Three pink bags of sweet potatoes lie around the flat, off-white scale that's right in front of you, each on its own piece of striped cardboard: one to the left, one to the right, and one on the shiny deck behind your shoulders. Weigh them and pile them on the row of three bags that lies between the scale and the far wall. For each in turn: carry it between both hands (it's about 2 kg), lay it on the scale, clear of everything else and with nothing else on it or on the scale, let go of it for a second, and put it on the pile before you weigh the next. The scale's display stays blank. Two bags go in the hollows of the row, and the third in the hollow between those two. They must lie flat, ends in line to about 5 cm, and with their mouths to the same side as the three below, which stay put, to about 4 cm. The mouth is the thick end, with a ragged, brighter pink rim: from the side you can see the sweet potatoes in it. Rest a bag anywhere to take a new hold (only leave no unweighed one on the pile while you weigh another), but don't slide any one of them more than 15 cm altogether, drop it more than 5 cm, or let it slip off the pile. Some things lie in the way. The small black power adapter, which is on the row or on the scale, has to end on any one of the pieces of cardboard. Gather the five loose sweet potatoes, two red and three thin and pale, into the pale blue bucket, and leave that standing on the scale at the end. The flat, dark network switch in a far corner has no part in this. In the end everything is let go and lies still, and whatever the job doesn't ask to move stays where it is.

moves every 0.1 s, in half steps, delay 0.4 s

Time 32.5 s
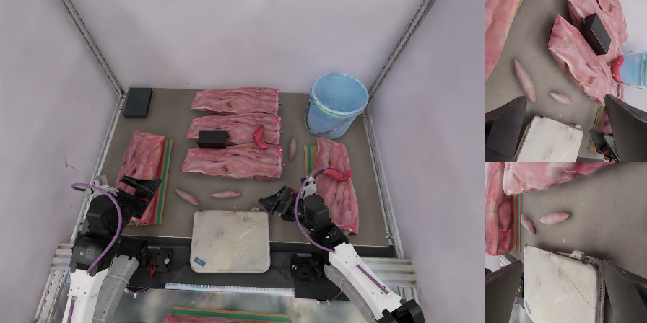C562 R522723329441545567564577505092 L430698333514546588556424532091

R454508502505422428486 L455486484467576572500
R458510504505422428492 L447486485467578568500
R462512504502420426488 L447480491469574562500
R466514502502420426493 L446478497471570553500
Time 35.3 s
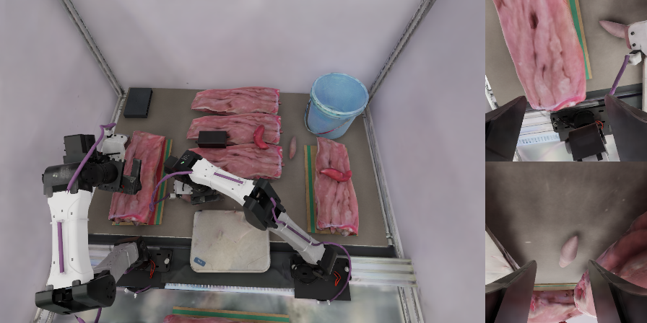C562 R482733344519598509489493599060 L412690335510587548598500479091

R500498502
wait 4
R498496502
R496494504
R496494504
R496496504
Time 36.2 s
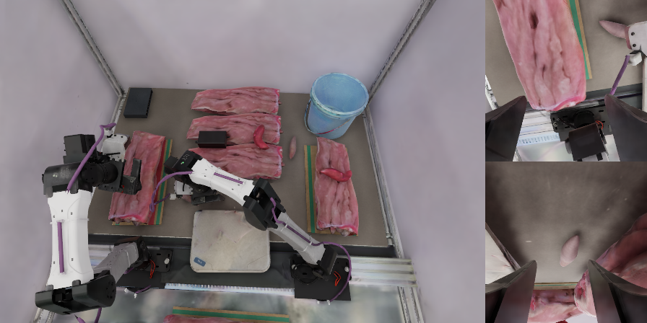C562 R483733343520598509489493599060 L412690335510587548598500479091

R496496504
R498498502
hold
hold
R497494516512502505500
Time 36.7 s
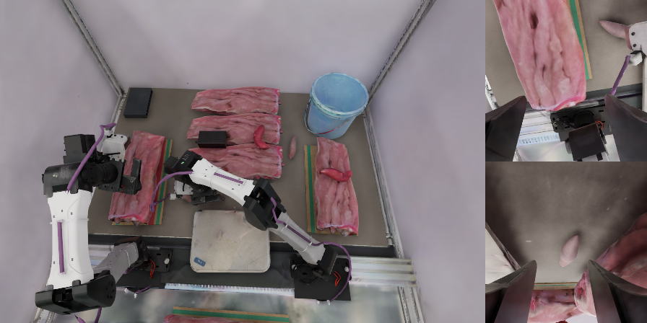C562 R482732343519598509489493599060 L412690335510587548598500479091

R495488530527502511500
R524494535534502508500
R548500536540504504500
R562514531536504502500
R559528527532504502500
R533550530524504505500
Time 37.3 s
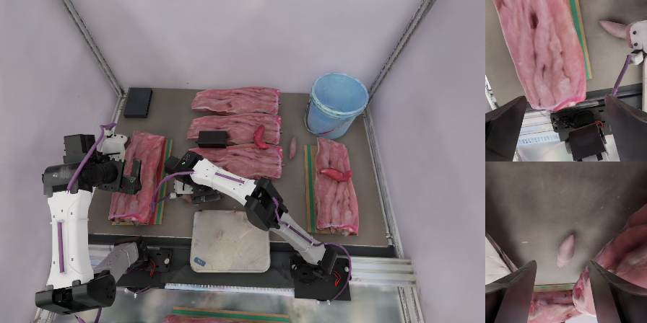C562 R483732345517598514489488599060 L412690335510587548598500479091

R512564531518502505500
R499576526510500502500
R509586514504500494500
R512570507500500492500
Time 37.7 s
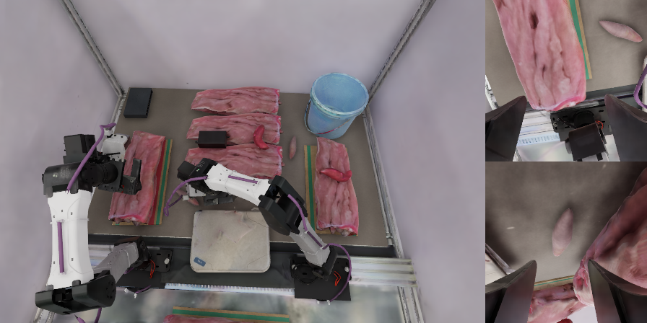C562 R494732345518595527489475596060 L412690335510587548598500479091

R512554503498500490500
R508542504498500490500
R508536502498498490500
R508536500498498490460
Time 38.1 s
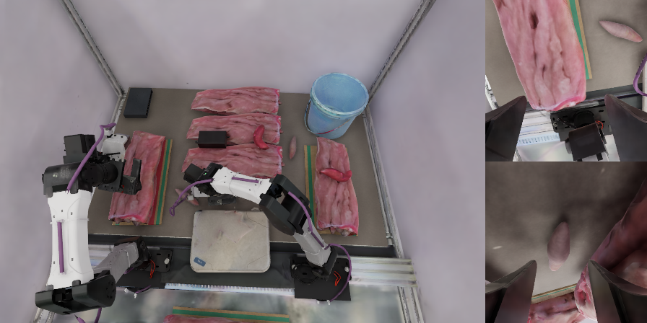C562 R496739348516594532491470595060 L412690335510587548598500479091

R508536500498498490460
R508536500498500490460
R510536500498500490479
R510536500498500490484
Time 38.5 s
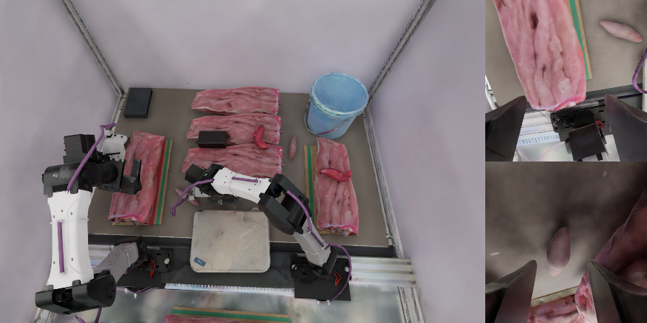C562 R496740348515594532492469595054 L412690335510587549598500479091

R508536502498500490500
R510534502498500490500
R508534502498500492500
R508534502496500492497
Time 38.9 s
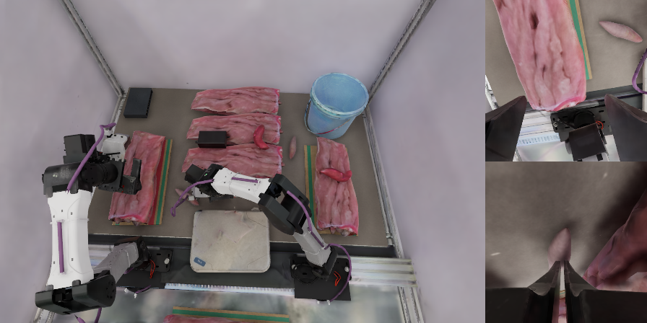C562 R496740348515594532491469595005 L412690335510587549598500479091

R508534502496500494497
R508534502496502494497
R508534502496502494497
R508534502496500494497
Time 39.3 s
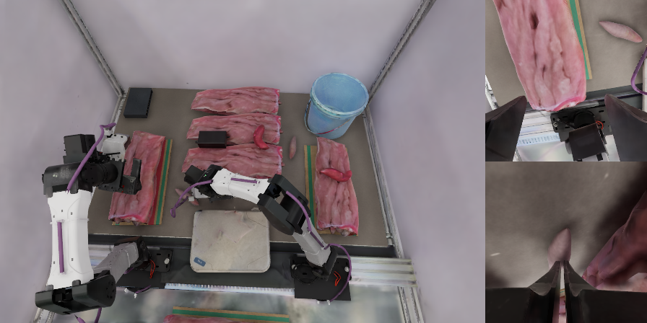C562 R496740348517593533490468594004 L412690335510587549598500479091

R508534502496502494497
R508534502496502494497
R508534502496502494497
R508534502496502494497
R508534502496502494497
R508534502496502494497
R508534502496502494497
R508534500496502494497
R514510491490504490514
R517486483481506489509
R512486489479506489538
R506484494480508491528
R500490494484508497521
R498496492488506499500
R501510488492504500500
R500518492494502502500
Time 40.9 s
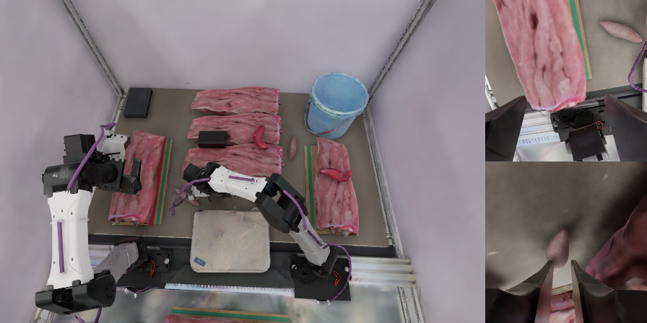C562 R496740349520593529490472595031 L412690335510587549598500479091

R506532490494504500500
R513548487492504496500
R513542485490504496500
R511532485492502498500
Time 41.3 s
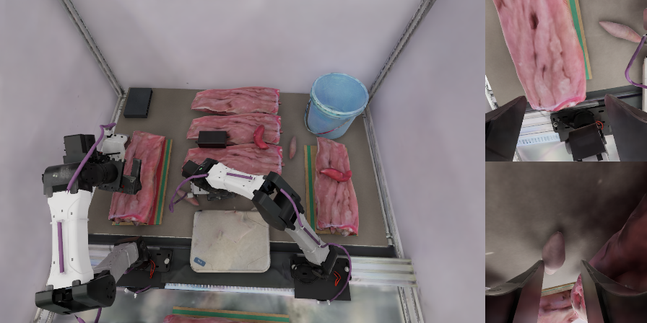C562 R495740350522594526491475596042 L412690335510587549598500479091

R511530487492502498500
R509528488492502498500
R509528488492502496460
R509528488492504496460
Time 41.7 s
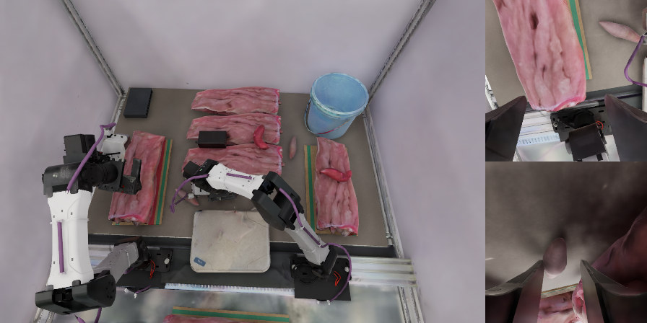C562 R496742350522594526491475596042 L412690335510587549598500479091

R510524496496502498471
R508524498496502498478
R508524498496502498478
R508524498496504498478
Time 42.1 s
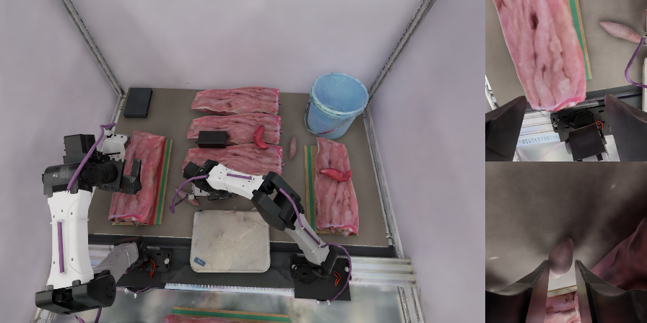C562 R496742349522594525492477597026 L412690335510587549598500479091

R508524498
R508524498
R508524498
R508524498
R508524498
R508524498
R508524498
R508524498
R508524498
R508524498
R508524498
R508524498
R508524498
R512504493494506496490
R516484489494510496490
R517458483500522504490
R517430477505532512490
R537384474513544523490
R555338475522552535490
R586310498528558545490
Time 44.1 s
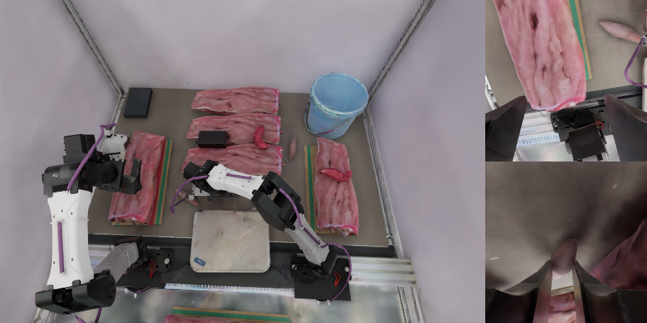C562 R497742349523594524493477597023 L412690335510587549598500479091

R607308521530560549490
R623340552528560545490
R626374570526556539490
R622398580524550535490
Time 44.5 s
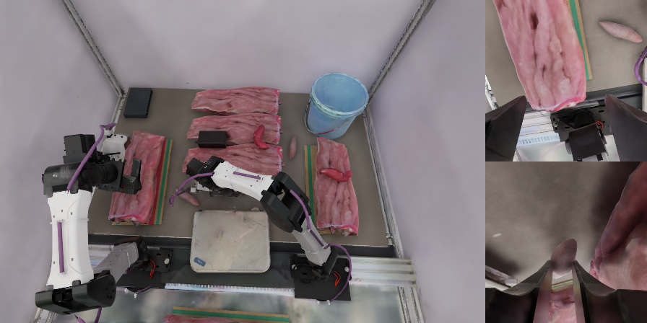C562 R502727347517594528516469594023 L412690335510587549598500479091

R612404591526546535490
R603394599532542541490
R595380612540540544490
R596370616548538548490
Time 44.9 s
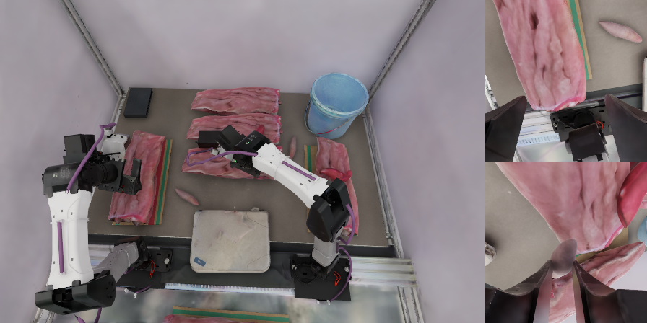C562 R520707357509592539546462580023 L412690335510587549598500479091

R596366616552536548490
R598368617556536547490
R598366619558536547490
R598374625560536547490
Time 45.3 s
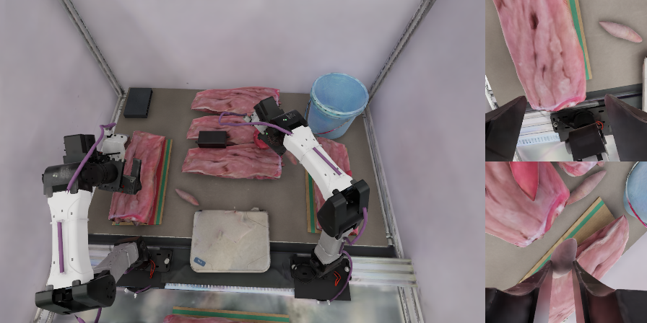C562 R543697375509588547574462556022 L412690335510587549598500479091

R599386633560536547490
R603404633558536545490
R606410631558536543490
R592420616556532541490
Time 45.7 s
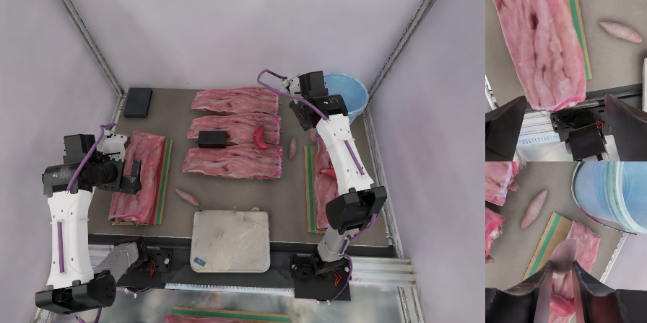C562 R563681391508576565590467528022 L412690335510587549598500479091

R575424603554528537490
R552438586548522534490
R542444578543518530490
R523464567535512524490
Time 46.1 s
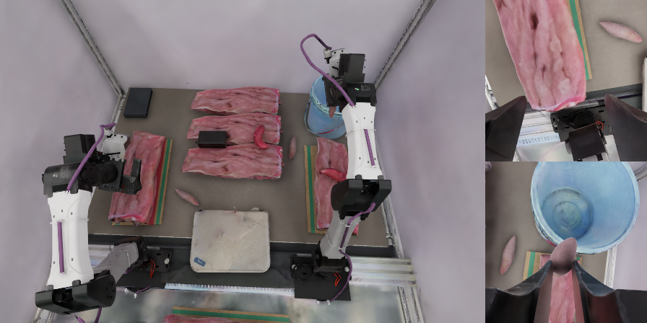C562 R584675409515563576598479499022 L412690335510587549598500479091

R515478559529508521490
R504492550521504515490
R498500546517500511490
R494516546510498510490
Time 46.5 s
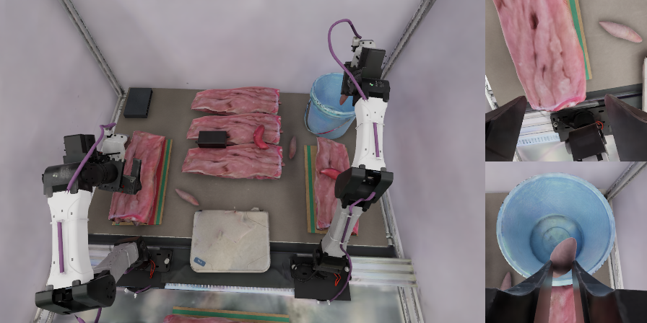C562 R595676419519556581598492483022 L412690335510587549598500479091

R492528548508496508490
R495544552506496508490
R495552556504496508490
R497560556504496508490
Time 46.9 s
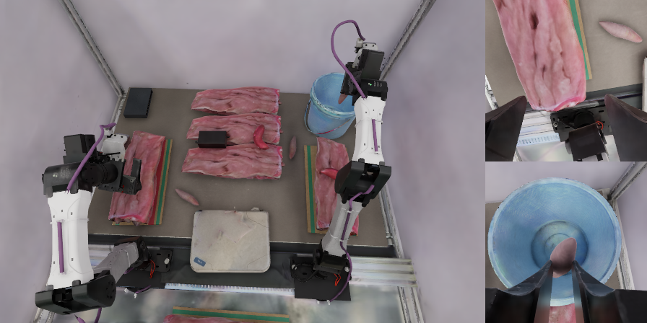C562 R597683423519558579598496479022 L412690335510587549598500479091

R497564554504496508490
R494564548504496508490
R496562546504498508490
R494562540502498508490
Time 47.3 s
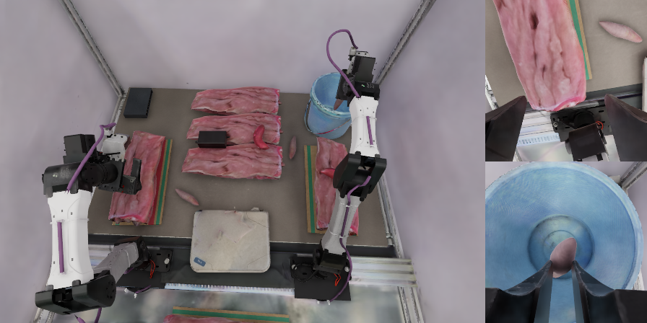C562 R597697427518564575598496480022 L412690335510587549598500479091

R494566534500498508490
R493544530504498506490
R493518530508498506490
R493484530514498505514
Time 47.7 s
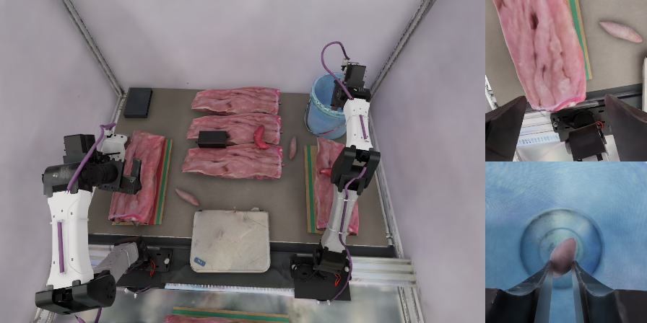C562 R598716431516571568598497480022 L412690335510587549598500479091

R493470530516498503514
R493462528518498503514
R493462526516498503500
R493464526516498503500
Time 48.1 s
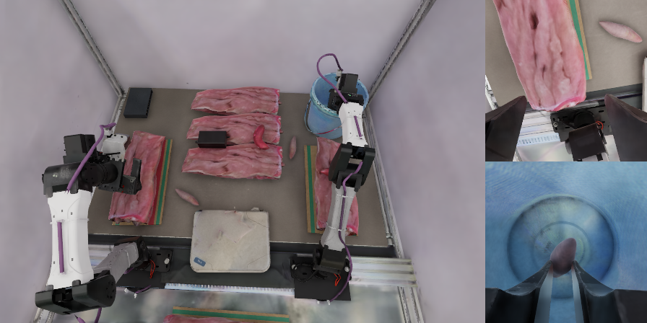C562 R597728431515576563598497480022 L412690335510587549598500479091

R493466522514498505500
R493468522514498503500
R495476516510498504500
R496484510506500502500
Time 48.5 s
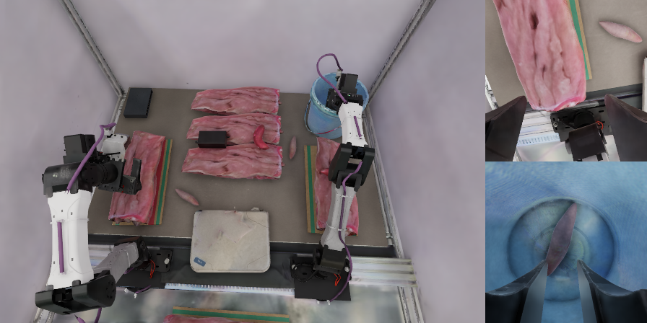C562 R598728432515575564598497480035 L412690335510587549598500479091

R496490504
hold
R498504498
R500504496
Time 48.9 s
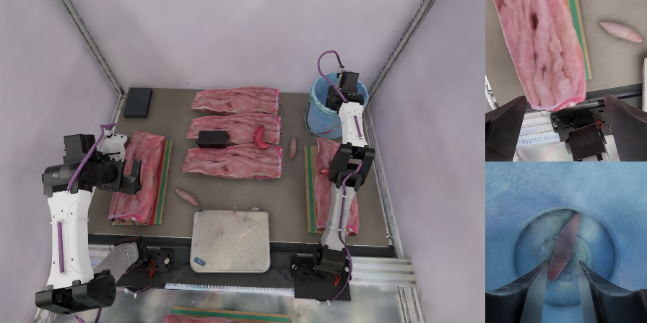C562 R597725434514572568598499481035 L412690335510587549598500479091

R500504496
R500504496
R500504496
R500504496
R500504496
R500504496
R500504496
R502486494502500500500
R500468494504500500500
R499414486512500497500
R497352484522500495500
R495296470530500495500
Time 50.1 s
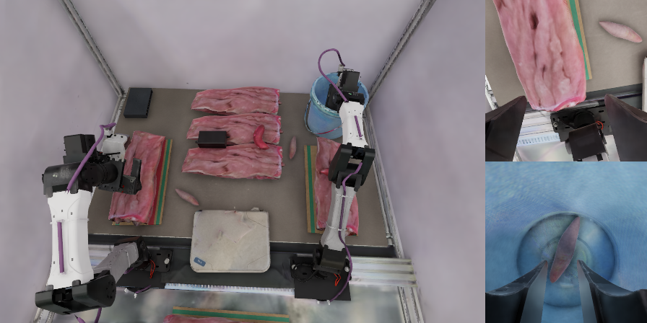C562 R597724435514571569598500480035 L412690335510587549598500479091

R494256458536500492500
R493260444536500492500
R493284434530500491500
R491354432514502489500
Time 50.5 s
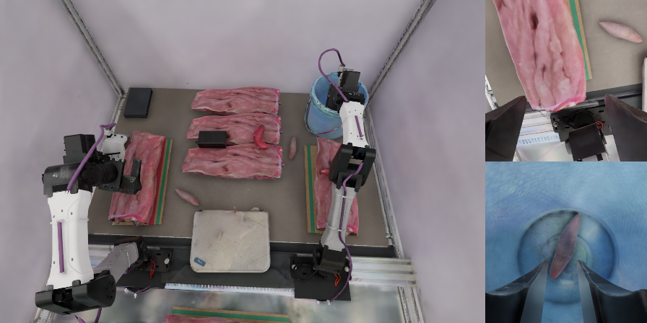C562 R597717434514569571598500480035 L412690335510587549598500479091

R489418434498504490500
R460484422477502489500
R427520405461498490500
R386538387453492490509
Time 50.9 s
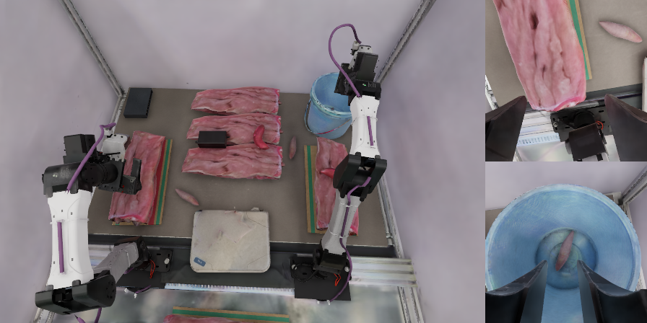C562 R596686429516555582598500480035 L412690335510587549598500479091

R366538378453488490509
R368556384455488490514
R381574394455488490509
R398612409454490494513
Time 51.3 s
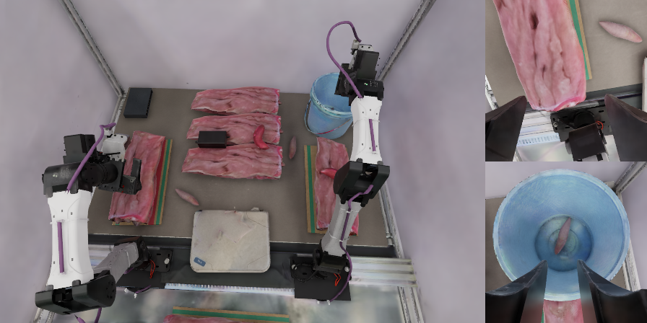C562 R591684419519562577598495480036 L412690335510587549598500479091

R408642418450490496508
R432668417436498505506
R450676416426504512500
R472678451423518520500
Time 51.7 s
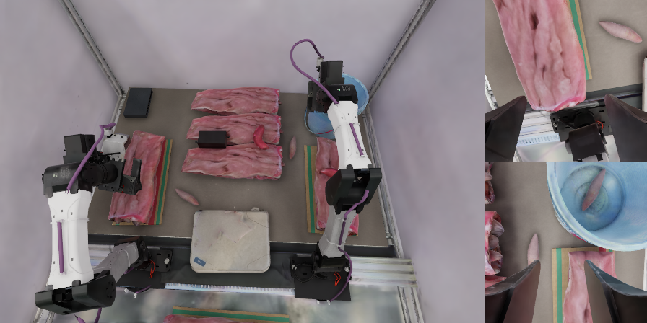C562 R569693405514577563599489492052 L412690335510587549598500479091

R483680475419526524500
R488622511445528523500
R493570524467526520500
R498516500481518513500
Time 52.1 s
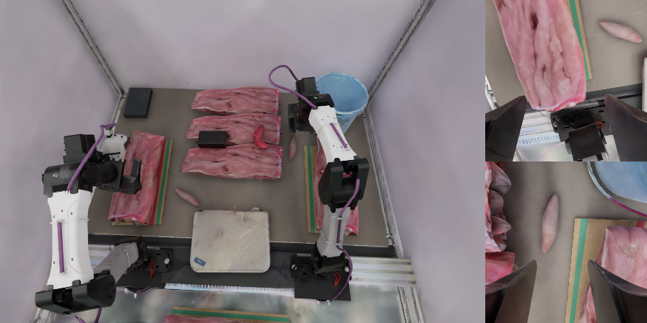C562 R558716395510592539599490498059 L412690335510587549598500479091

R496484490488510509500
R497486472486506505500
R499494470486504503500
R499502474486502501500
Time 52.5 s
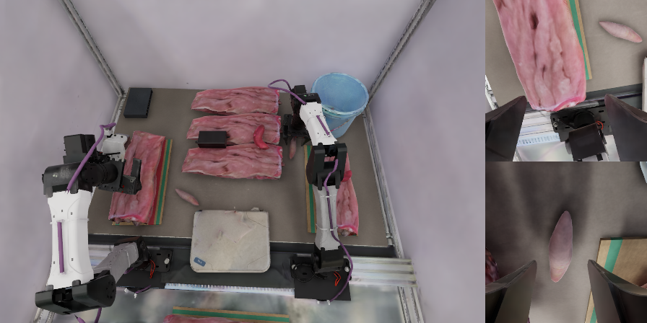C562 R556739400504599515599498488059 L412690335510587549598500479091

R499506476488502501500
R499504480490500500500
R499504486492500500500
R500504490
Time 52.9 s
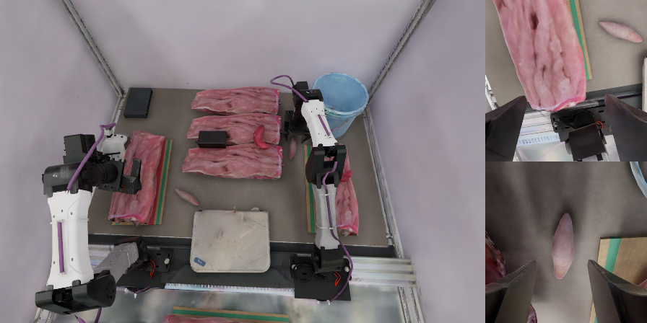C562 R555736401502599515599500485059 L412690335510587549598500479091

R502502496
hold
hold
R498498504
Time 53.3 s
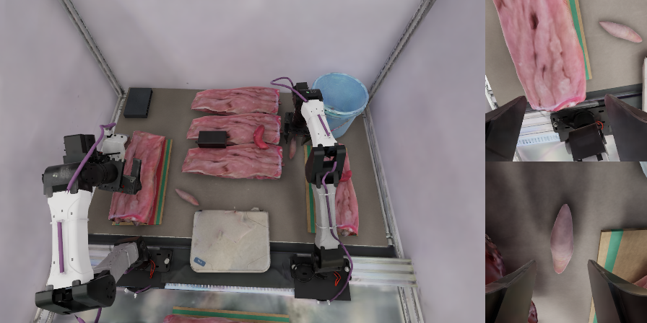C562 R555736398502600509599500485059 L412690335510587549598500479091

R498498504
R500498504
R500498504
R500498504
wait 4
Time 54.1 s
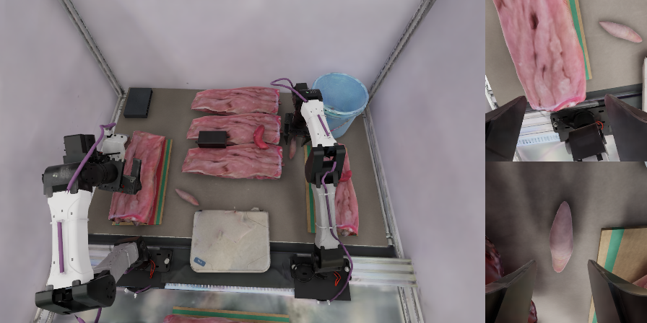C562 R555737397502600509599500485059 L412690335510587549598500479091

R498510510504500500500
R495518520508498502500
R495532522510498502500
R497546520508498502500
R498554504502498500500
R500546498500500500500
R500526500
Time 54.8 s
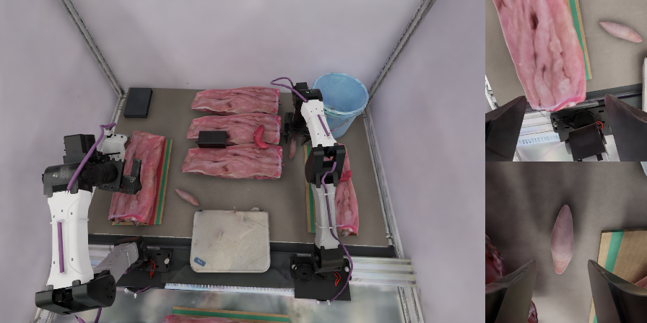C562 R555737399502599511599500485059 L412690335510587549598500479091

R500500500500500500500
R500500500
hold
hold
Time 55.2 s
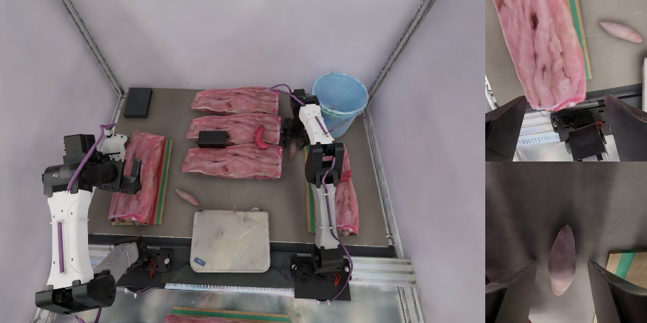C562 R555745398502600508599500485059 L412690335510587549598500479091

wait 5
R500500500500500500460
R500500500500500500460
R500500500500500500460
R500500500500500500472
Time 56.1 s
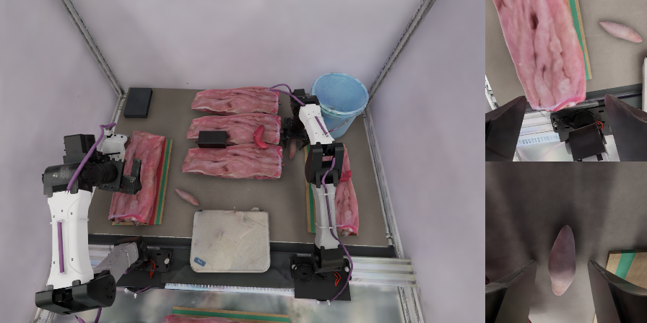C562 R555745398502600509599500485059 L412690335510587549598500479091

R502500500500500500473
R502500500500500500473
hold
hold
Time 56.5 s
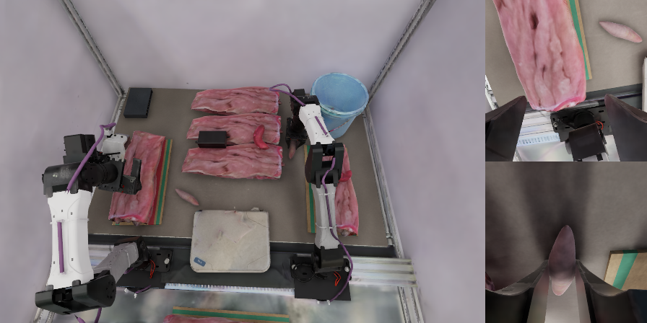C562 R555745398501600509599500485029 L412690335510587549598500479091

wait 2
R502482510504496498490
R503462518508492498490
R511440521518482493490
R519424513525472487490
R522392459523466481490
R523340427531462476490
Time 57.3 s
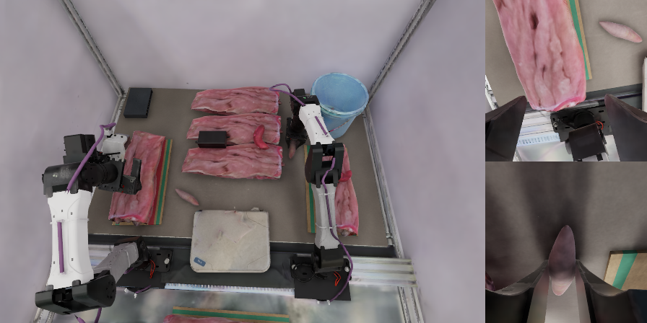C562 R555744400501599510599501486029 L412690335510587549598500479091

R520282459549470480490
R512256505565478485490
R527270557574492492490
R549304572570504499490
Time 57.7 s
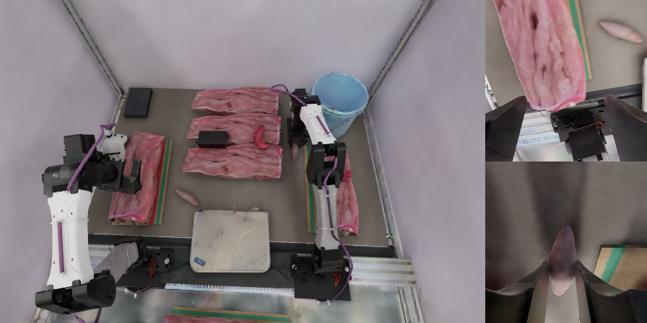C562 R557741395504599510600497497029 L412690335510587549598500479091

R576324586570512501490
R599320593574518504490
R611314603582520504490
R609308611588518506490
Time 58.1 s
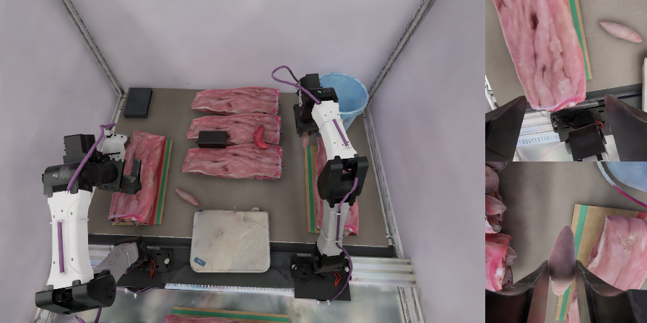C562 R560706395506591540599491505029 L412690335510587549598500479091

R601348611580514504490
R597380611572514505490
R579438600554510503490
R562484589538508504490
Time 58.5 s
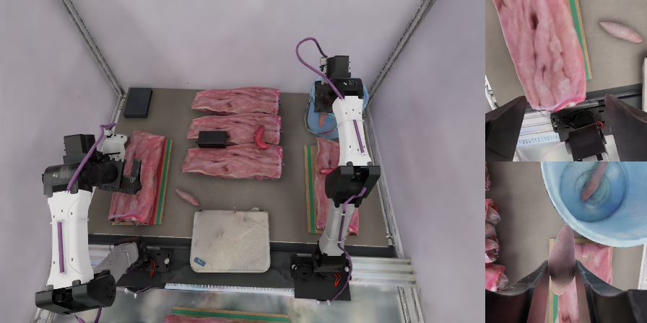C562 R575688406511578562599492492029 L412690335510587549598500479091

R533512568524504503490
R517520555516502503490
R504530550512500503490
R504536548508500506490
